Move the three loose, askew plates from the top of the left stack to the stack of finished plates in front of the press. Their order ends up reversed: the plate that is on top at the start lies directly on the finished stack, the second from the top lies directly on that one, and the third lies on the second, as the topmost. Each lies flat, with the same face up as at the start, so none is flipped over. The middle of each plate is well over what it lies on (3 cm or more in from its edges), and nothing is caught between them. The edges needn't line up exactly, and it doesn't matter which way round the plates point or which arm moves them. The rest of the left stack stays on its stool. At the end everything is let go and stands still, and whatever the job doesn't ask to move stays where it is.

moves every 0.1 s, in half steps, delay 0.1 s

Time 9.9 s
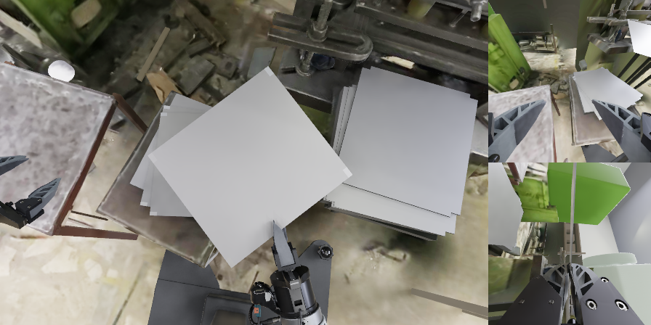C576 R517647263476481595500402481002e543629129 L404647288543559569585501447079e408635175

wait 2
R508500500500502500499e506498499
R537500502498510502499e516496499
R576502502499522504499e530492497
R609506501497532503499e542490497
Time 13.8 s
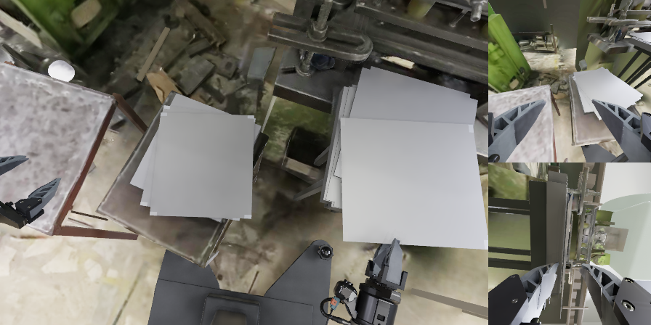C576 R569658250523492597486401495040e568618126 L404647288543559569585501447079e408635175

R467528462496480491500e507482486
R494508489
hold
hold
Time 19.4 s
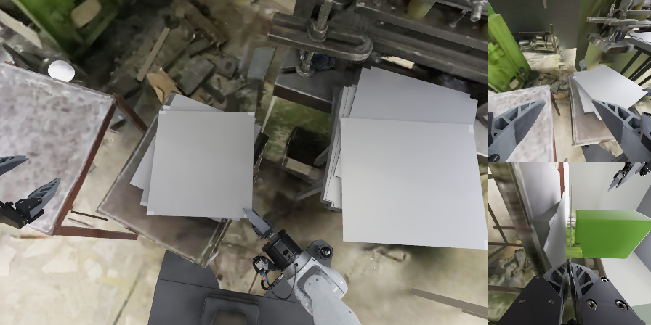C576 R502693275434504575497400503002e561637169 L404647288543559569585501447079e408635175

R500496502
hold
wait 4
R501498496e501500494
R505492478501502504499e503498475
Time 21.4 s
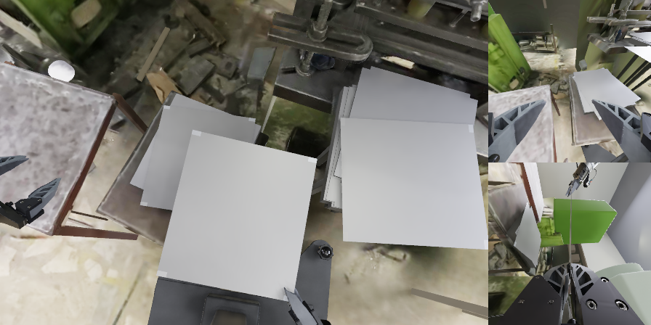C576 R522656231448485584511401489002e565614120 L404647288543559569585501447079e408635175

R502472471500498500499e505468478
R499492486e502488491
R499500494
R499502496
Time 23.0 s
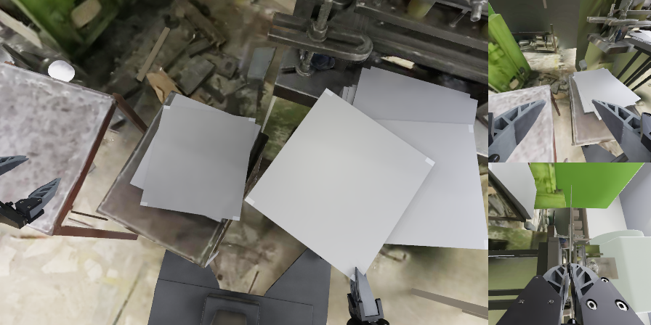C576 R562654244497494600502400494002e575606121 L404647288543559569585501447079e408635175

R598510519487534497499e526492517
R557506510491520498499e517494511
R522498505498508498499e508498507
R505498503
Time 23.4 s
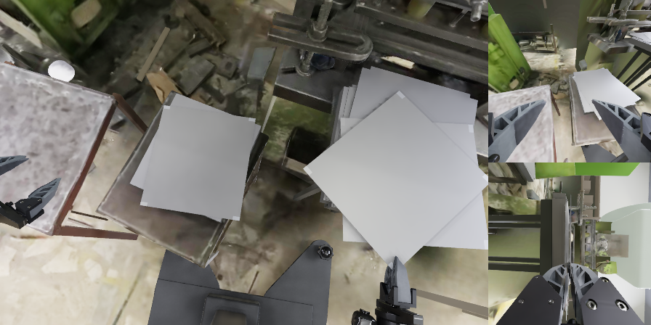C576 R576656246515500599500400500002e579604123 L404647288543559569585501447079e408635175

hold
hold
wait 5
R500500500502500500539
R500500500502500500539
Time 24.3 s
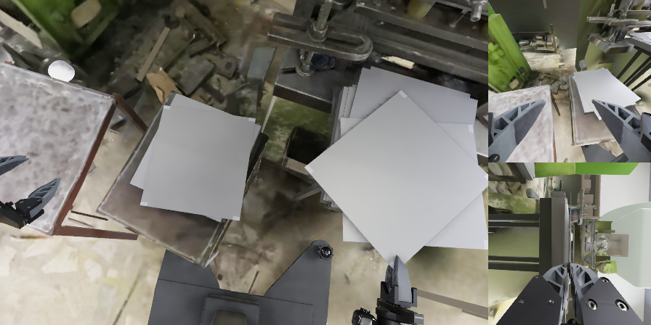C576 R575655246514499599500400499013e579604124 L404647288543559569585501447079e408635175

R502506498498500500527
R500506498498500500508
R500506498
R500504498
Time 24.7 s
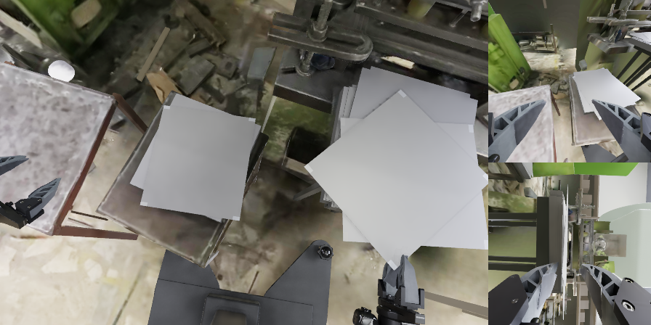C576 R576655246514499599500400499040e579605124 L404647288543559569585501447079e408635175

R500504498
hold
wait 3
R487506499504494499500e490512500
R456520497516484499500e466540501
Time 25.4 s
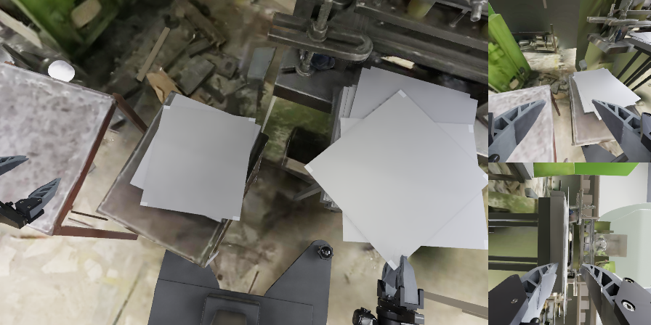C576 R574655246512498599499400498040e577607124 L404647288543559569585501447079e408635175

R425536496522476499500e444564508
R432536497517480502500e451556511
R469518501509492502500e477528507
R497504503
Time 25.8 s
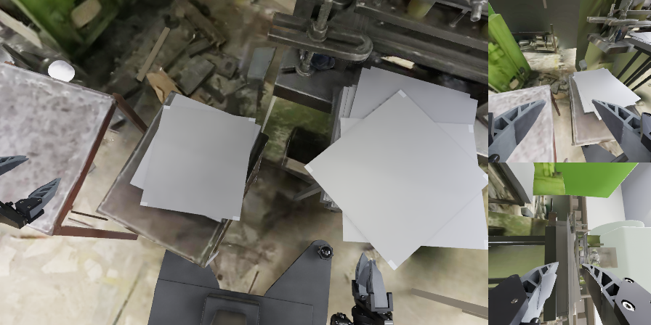C576 R562661245499486599501401486040e570614125 L404647288543559569585501447079e408635175

hold
hold
hold
R489512505498496498500e495508503
R457546520494488499500e482530518
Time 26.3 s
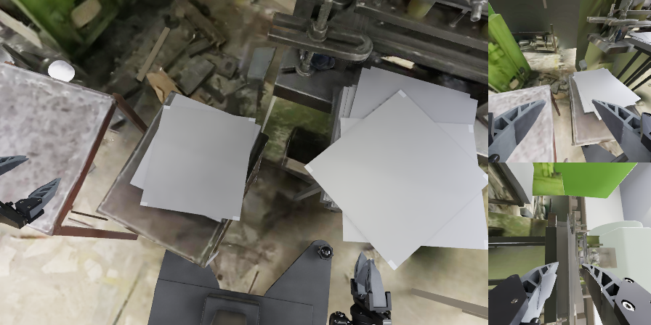C576 R561662246497486599501401486040e568618127 L404647288543559569585501447079e408635175

R412588540487476499500e464558541
R368618560481464498500e451576564
R333626571479456496500e443582586
R311618572480452494500e440576601
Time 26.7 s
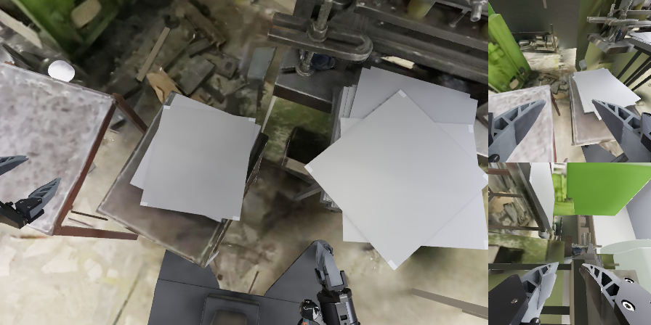C576 R535685255472500596500400500040e561628137 L404647288543559569585501447079e408635175

R313598563482452494500e445562602
R344570546486458493500e456542589
R404538531492472493500e472524559
R465514516498490498500e490508527
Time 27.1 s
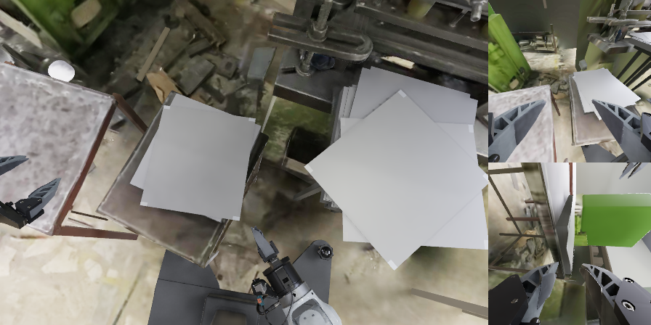C576 R505700263447511584494401509040e552638152 L404647288543559569585501447079e408635175

R495502505
hold
hold
hold
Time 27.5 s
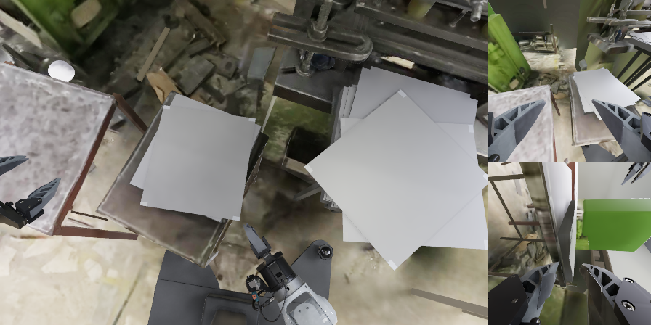C576 R502701264445512582493401510040e551639155 L404647288543559569585501447079e408635175

R498502509500500500486
R491502516500500500486
R487500523500500500492
R484500522
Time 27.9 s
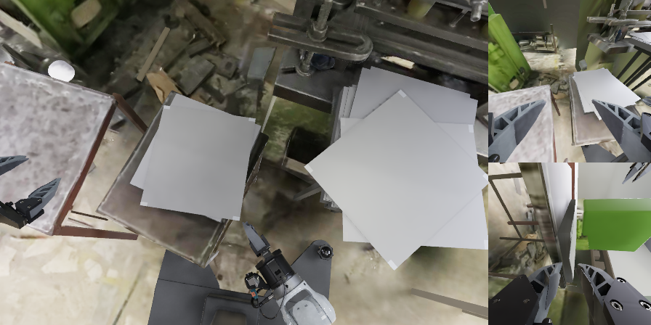C576 R501702267445512582494401510027e550639157 L404647288543559569585501447079e408635175

R486500521
R486502521
R486502521
R486500521
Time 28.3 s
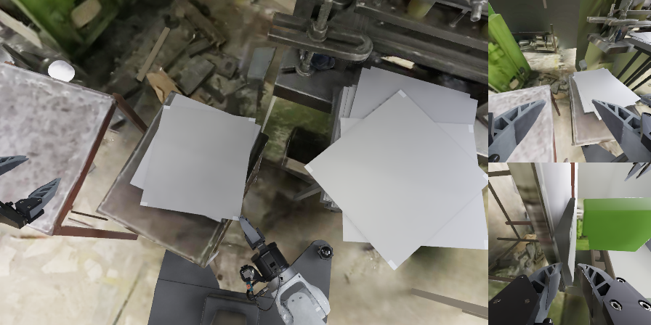C576 R499702271445512582494401510027e548640160 L404647288543559569585501447079e408635175

R486500521
R486500521
R486500521
R486498521
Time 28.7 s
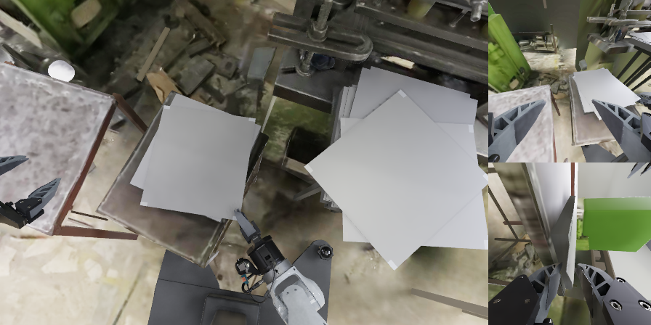C576 R496702274445512582494401510027e546641163 L404647288543559569585501447079e408635175

R491498514
R495498507500500500483
R498498502500500498483
R500494500500500498482
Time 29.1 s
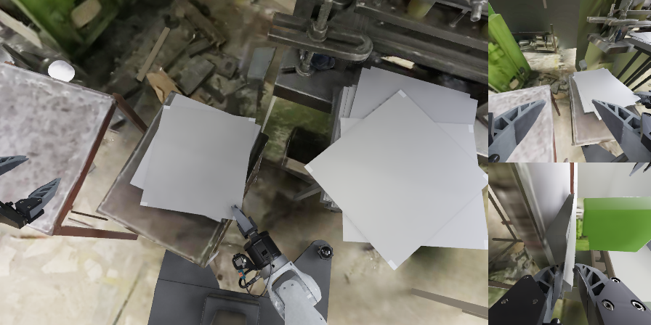C576 R495702277445513582493401511011e545641165 L404647288543559569585501447079e408635175

R500486500502500500490
R502486502
R504490499
R504482499503500503500
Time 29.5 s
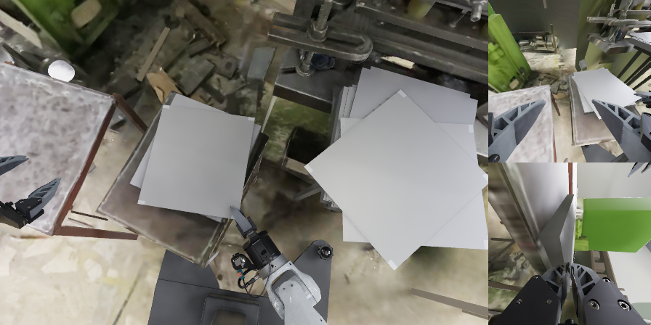C576 R494699277445512582493401510004e545641164 L404647288543559569585501447079e408635175

R504474499508500507500
R504474499510500506500
R502472500510500506500
R502476502507500505500
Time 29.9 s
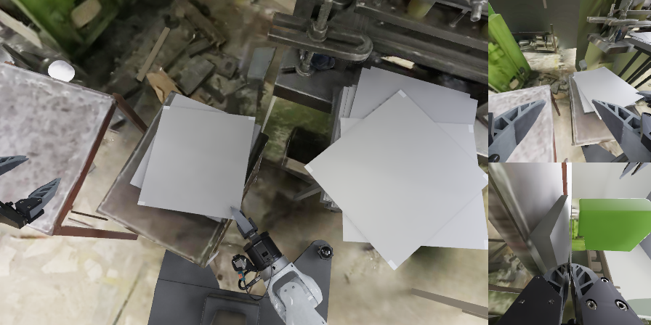C576 R494695276444506583497400505002e546641163 L404647288543559569585501447079e408635175

R501484504
R501488506
R501488506
R501488506
R501488506
R501488506
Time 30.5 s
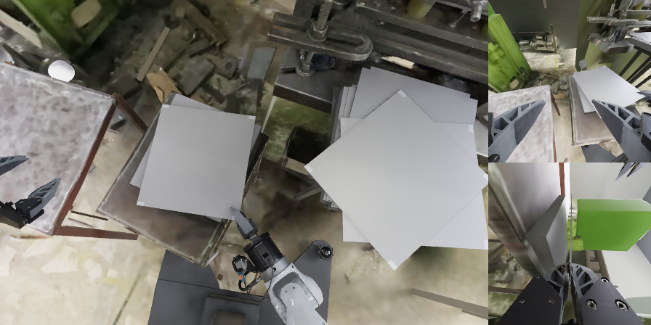C576 R495694276444505583498400504002e546641163 L404647288543559569585501447079e408635175

R501492504
R500496502
hold
hold
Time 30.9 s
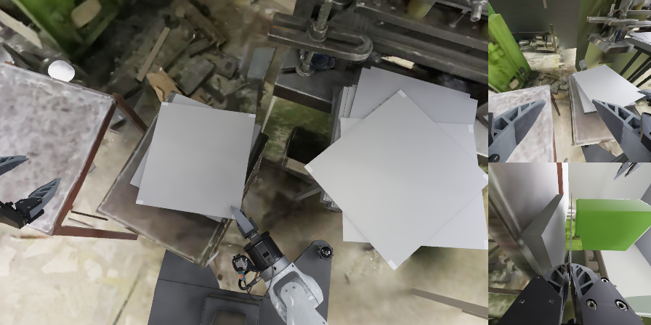C576 R495693276444504583498400503002e546641162 L404647288543559569585501447079e408635175

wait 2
R502494500e501500494
R512482497500504502499e502498481
R523468491500508502499e506494464
R533452484501510504499e509490449
R541436483503510503499e511486438
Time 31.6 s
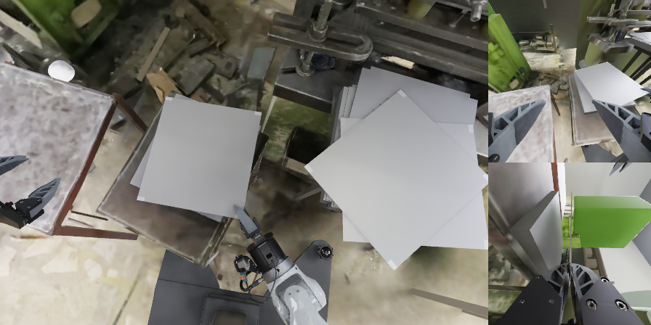C576 R499686276448502585500400502002e547640156 L404647288543559569585501447079e408635175

R546422478503510503499e511480430
R549412473503510503499e514476425
R548406469502510502499e514470425
R542406466504508499499e513468430
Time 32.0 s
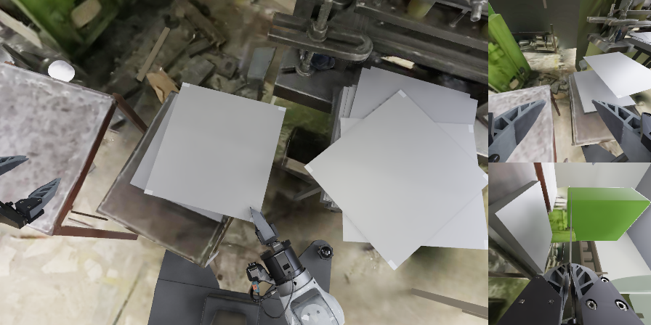C576 R509668272454499589502400500002e550635144 L404647288543559569585501447079e408635175

R533410466504504499499e513468438
R526422470502502500499e511470448
R517440476502502498499e510476461
R508466482e505484476
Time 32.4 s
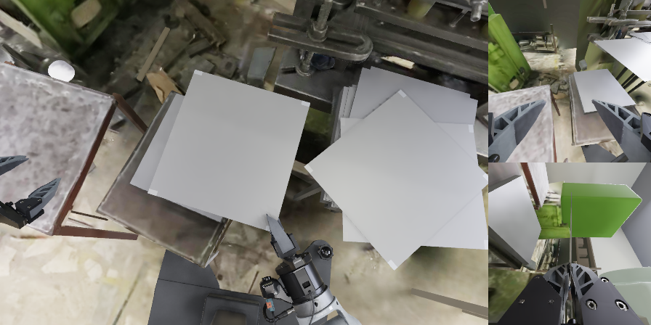C576 R514652266456497590502400497002e552630134 L404647288543559569585501447079e408635175

R502490491e502492489
hold
hold
hold
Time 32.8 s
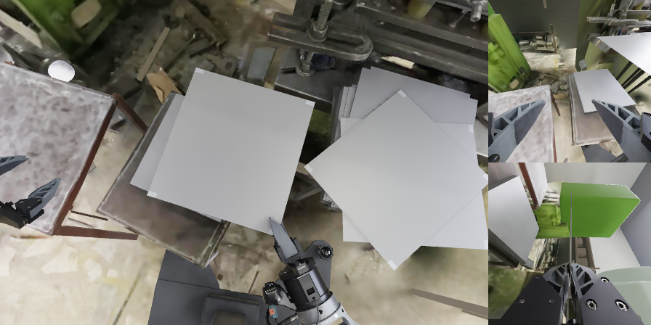C576 R515650265457497590501400497002e552628130 L404647288543559569585501447079e408635175

hold
R519502494500504502499e500494490
R567502479499516504499e495480468
R630504457495532505499e491458441
R679502430495542503499e487436421
R700492405496546499499e483420414
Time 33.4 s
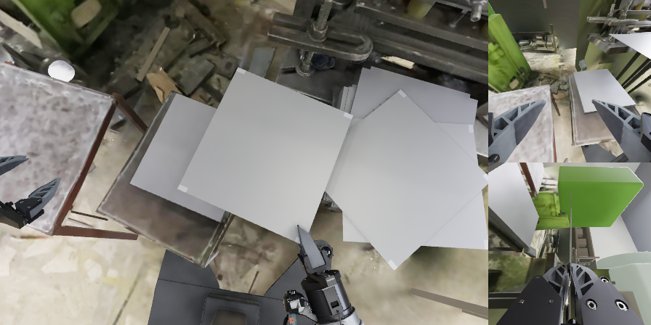C576 R538650258475497597505400498002e551621122 L404647288543559569585501447079e408635175

R697482389494546493499e484410418
R672470389495538489499e487408429
R629464406497528486499e491420449
R577474440498516490499e493448469
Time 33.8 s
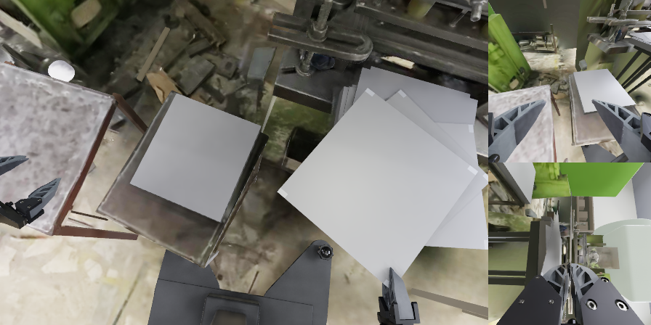C576 R570644240500498600500400498002e549607109 L404647288543559569585501447079e408635175

R529490475497506495499e497478486
R507500492
hold
hold
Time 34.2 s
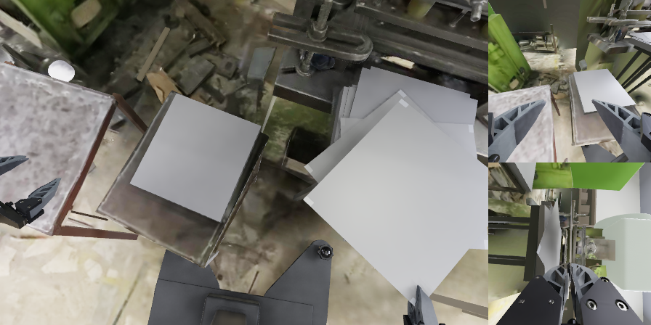C576 R576642234504500600497400500002e549603107 L404647288543559569585501447079e408635175

hold
R519518510500502502499e509520512
R556558539501506504499e532560542
R586582565499508506499e552586570
R577562563501506504499e547570565
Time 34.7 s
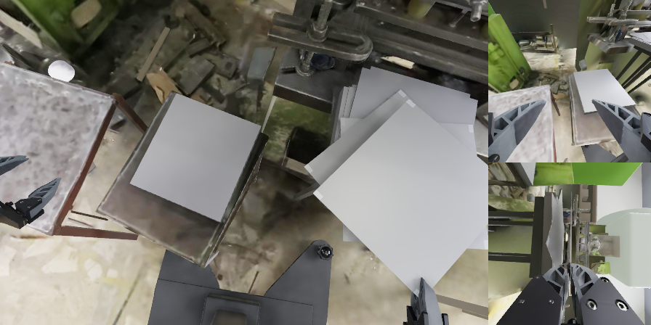C576 R586652240508501600500400501002e552609111 L404647288543559569585501447079e408635175

R539522537e524534536
R507504513
hold
hold
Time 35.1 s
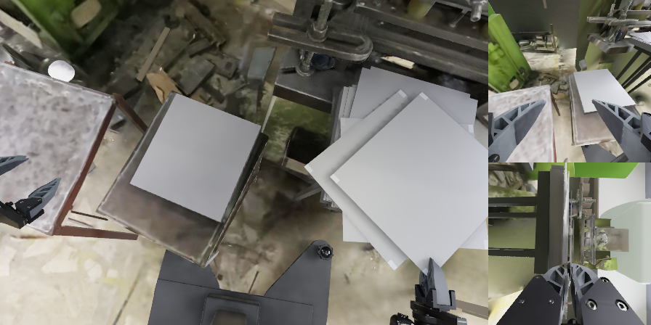C576 R591655245509500600500400500002e556615118 L404647288543559569585501447079e408635175

hold
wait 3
R500500500500500500539
R500500500500500500539
R500502500498500500527
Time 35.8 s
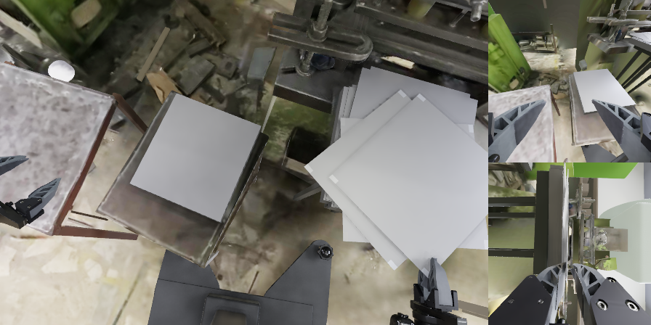C576 R591654245509498600500400498032e557616118 L404647288543559569585501447079e408635175

R502504498498500500508
R502506498
R500506498
R500504498
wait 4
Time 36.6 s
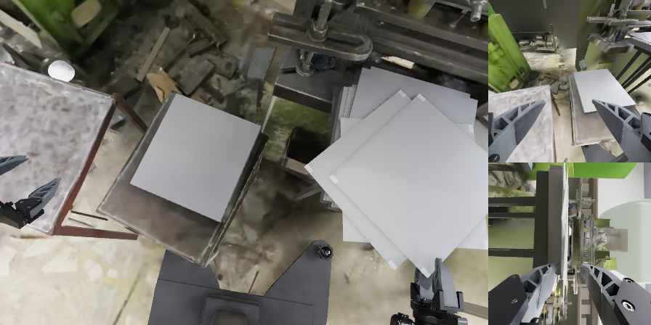C576 R591655245509499600500400499040e556614116 L404647288543559569585501447079e408635175

R498504474e495486487
R493506413e478454458
R489504367e466428438
R491504383e468434448
R496502444e484466475
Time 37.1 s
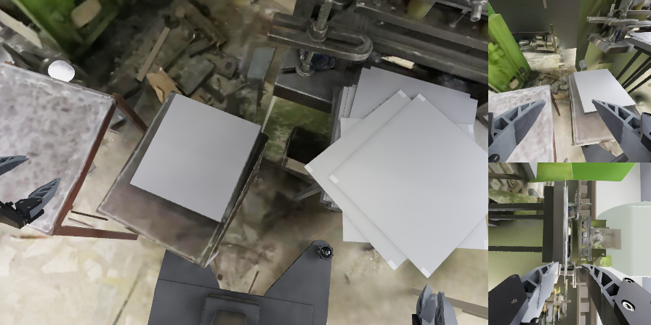C576 R589655225509499600500400499040e553607110 L404647288543559569585501447079e408635175

R497500488
hold
hold
hold
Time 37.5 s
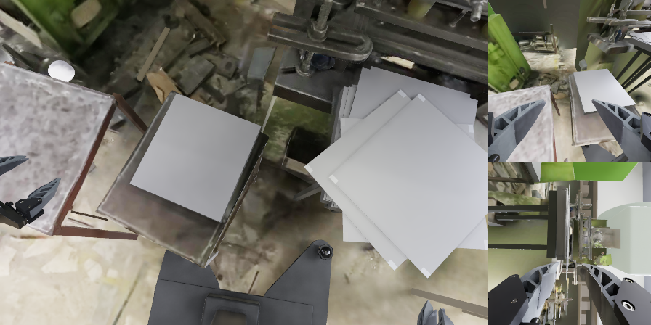C576 R589655223509500600500400500040e551604108 L404647288543559569585501447079e408635175

hold
hold
hold
hold
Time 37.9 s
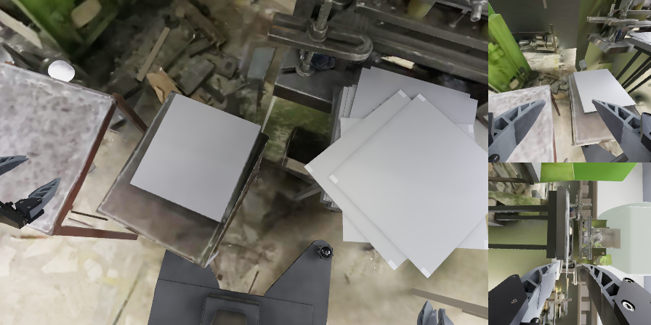C576 R589655223509499600500400499040e551604108 L404647288543559569585501447079e408635175

hold
hold
hold
hold
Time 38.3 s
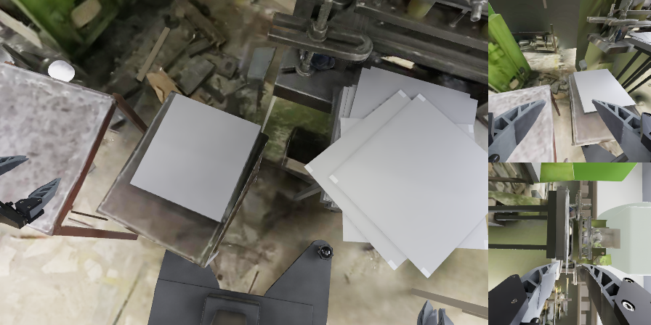C576 R589655224509499600500400499040e551604108 L404647288543559569585501447079e408635175

hold
hold
hold
hold
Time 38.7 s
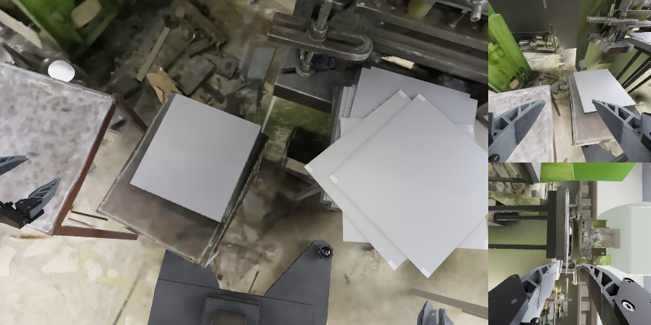C576 R589655224509499600500400499040e551604108 L404647288543559569585501447079e408635175

done
